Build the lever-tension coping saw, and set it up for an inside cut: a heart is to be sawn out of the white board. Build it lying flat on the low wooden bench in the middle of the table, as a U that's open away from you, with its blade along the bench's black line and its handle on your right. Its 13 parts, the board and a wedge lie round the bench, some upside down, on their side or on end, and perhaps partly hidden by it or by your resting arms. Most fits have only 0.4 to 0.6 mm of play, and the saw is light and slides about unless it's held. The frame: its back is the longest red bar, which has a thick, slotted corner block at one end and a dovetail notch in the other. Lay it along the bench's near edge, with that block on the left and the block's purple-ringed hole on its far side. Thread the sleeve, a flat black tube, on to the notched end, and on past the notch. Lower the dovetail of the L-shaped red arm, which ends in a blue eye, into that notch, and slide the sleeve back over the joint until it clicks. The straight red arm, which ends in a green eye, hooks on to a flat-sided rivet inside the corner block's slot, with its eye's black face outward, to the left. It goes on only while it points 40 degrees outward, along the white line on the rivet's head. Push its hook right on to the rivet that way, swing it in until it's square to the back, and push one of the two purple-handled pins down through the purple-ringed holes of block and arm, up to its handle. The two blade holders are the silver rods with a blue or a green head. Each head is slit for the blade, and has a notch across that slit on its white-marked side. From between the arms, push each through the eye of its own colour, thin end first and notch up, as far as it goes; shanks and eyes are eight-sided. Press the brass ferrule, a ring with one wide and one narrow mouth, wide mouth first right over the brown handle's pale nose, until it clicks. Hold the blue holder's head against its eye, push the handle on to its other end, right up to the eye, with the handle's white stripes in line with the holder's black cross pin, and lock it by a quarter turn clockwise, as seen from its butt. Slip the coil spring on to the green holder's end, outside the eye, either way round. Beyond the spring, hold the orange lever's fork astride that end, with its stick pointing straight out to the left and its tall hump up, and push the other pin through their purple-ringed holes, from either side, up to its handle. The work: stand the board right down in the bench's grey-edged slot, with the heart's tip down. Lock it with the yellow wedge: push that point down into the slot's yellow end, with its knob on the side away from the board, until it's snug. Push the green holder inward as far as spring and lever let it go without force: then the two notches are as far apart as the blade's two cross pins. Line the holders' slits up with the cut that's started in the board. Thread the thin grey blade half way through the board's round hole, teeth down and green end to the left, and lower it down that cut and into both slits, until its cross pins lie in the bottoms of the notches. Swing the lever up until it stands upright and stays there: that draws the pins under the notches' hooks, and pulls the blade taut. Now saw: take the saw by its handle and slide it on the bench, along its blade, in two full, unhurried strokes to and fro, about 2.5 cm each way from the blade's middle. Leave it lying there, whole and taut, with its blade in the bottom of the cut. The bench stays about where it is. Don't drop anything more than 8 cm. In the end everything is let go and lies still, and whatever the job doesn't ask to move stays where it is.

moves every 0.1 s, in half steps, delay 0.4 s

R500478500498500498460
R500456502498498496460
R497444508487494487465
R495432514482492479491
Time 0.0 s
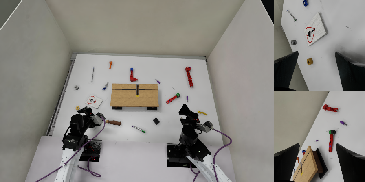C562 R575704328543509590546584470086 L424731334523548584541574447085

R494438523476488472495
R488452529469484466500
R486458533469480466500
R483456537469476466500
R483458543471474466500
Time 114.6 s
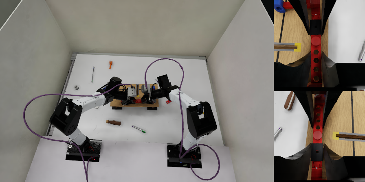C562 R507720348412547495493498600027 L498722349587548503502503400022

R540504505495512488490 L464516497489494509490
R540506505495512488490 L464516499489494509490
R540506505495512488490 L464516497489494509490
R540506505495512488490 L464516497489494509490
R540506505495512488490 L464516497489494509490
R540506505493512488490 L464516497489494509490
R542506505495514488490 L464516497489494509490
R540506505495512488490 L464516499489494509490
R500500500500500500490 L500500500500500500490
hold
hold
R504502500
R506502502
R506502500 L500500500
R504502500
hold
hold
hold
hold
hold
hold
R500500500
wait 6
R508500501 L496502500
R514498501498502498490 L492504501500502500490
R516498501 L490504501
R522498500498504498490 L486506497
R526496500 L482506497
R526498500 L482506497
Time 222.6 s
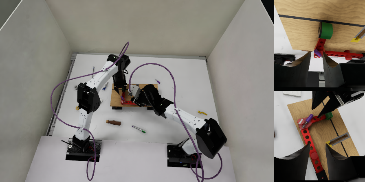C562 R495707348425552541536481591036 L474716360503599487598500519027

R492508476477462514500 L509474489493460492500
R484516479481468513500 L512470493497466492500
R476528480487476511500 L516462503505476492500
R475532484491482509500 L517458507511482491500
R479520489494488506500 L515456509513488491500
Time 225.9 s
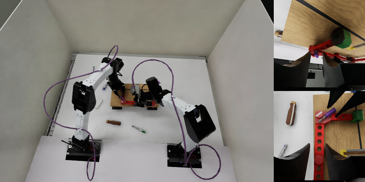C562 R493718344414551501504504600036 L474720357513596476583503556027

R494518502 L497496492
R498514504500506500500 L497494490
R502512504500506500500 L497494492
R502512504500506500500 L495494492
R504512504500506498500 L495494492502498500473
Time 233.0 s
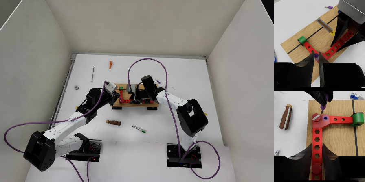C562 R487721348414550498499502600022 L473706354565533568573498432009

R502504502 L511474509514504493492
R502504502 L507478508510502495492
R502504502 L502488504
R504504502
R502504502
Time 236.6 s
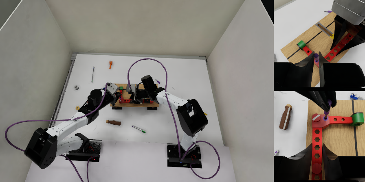C562 R487721349413550498499502600022 L475706355567528569572503430009

L500512500
L500514502
L500518500
L500520500
L500518500
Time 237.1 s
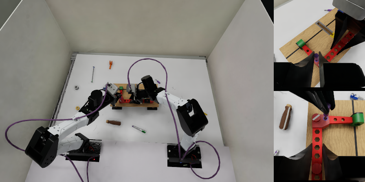C562 R487721349413550498499502600022 L475708355566528569572503430009

L502518500
L500520498496500500492
L498518496
L498514496
L500510496
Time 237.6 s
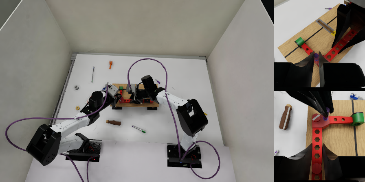C562 R487721349413550498499502600022 L475711355566528570572503431009

L500510496
L500510496494500502492
L500510496494502500492
L500510496494502500492
L500510496494502500492
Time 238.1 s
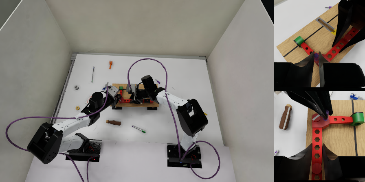C562 R487721349413550498499502600022 L475713355566527570572503431009

L500510496494500502492
L500510496494500502492
L500510496
L498510498
L498508498
L498508498
L500508498
L500508496
L498508496
L498508496
L498508496
L500502500498500500492
L500498502500500500492
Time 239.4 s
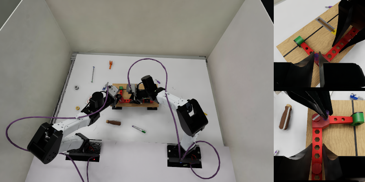C562 R487721349413550498499502600022 L475713356566528570572503431009

L500496504500500500514
L500494504502500500505
L500494504502500500518
L505476508510500495509
L505468512512500493510
L505468512512500493500
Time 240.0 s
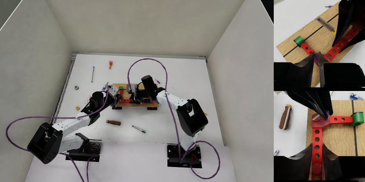C562 R487721349413550498499502600022 L474715355565533568572502430018

L505468512512500493500
L507470510512500493500
L505466508512500493500
L502462506512500493500
L498460504512500493500
L496458500512500493500
L494460496508500495500
L491464493506500498500
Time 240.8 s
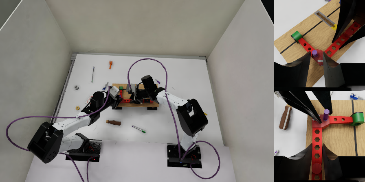C562 R487721349413550498499502600022 L474716354565534568572502430027

L489466491
L487464491
L485458489
L483452489
L478446500506498498506
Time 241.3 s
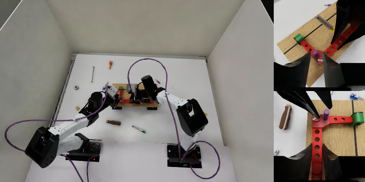C562 R487721349413550498499502600022 L473711353566530569572503430027

L473442512504494498506
L450474562502484498500
L431504603502476498500
L411544625502470498500
L409560629506472496500
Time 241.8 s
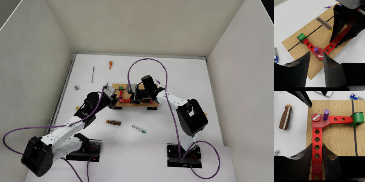C562 R487721349413550498499502600022 L470705351565529570573503431030

L417554604516478495500
L422536588526482494500
L432530563528486494500
L437532547526490496500
L446522532524492498500
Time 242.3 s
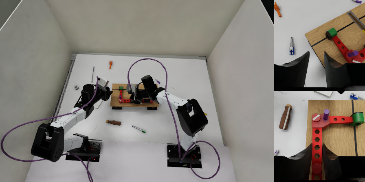C562 R487721349413550498499502600022 L454717368549538578585498448032

L454514525524494498500
L469506520522496500500
L481506517520500501500
L493506517516502501500
L499506516516502501500
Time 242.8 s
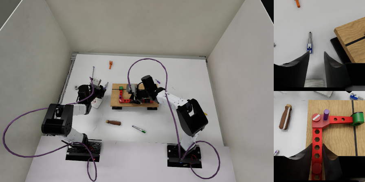C562 R487721349413550498499502600022 L440730378540535585591497459032

L499498512514502503500
L499490510514502503500
L499480508514502503500
L498480506512502501500
L498484504510502501500
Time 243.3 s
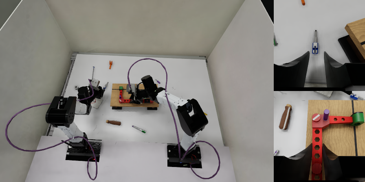C562 R487721349413550498499502600022 L437736381538532587592497461032

L498486504510502501500
L498488502508502501500
L498494500
L498502498
L498506496
